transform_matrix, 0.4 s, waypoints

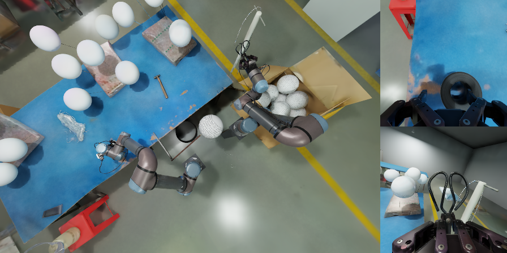R 430 -521 477, 88 -37 -31, -29 -92 28, 17. L 548 801 118, 2 28 -96, 100 -9 0, 88. Camera 134 157 1486, 12 -5 -99, -61 -79 -4
right matrix: 0.385 -0.292 0.876 0.430 0.154 -0.915 -0.373 -0.521 0.910 0.278 -0.307 0.477; gripper: 0.017
left matrix: 0.085 0.996 0.023 0.548 0.957 -0.088 0.276 0.801 0.277 -0.002 -0.961 0.118; gripper: 0.088

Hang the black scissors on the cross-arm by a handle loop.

right matrix: 0.385 -0.296 0.874 0.430 0.154 -0.914 -0.377 -0.528 0.910 0.279 -0.306 0.477; gripper: 0.000
left matrix: 0.084 0.996 0.023 0.548 0.957 -0.087 0.275 0.801 0.276 -0.001 -0.961 0.118; gripper: 0.087
